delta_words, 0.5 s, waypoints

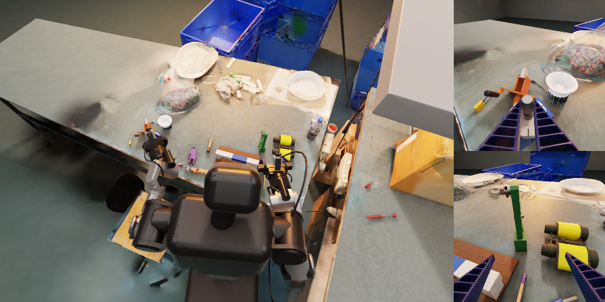R 244 1111 587, -7 30 95, 100 -2 8, 103. L -380 1091 707, -39 26 88, 91 0 41, 18. Camera 1221, 1 87 49, 100 -1 0

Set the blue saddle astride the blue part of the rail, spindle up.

L right 181 up 53 near 42 cw 28 close 18
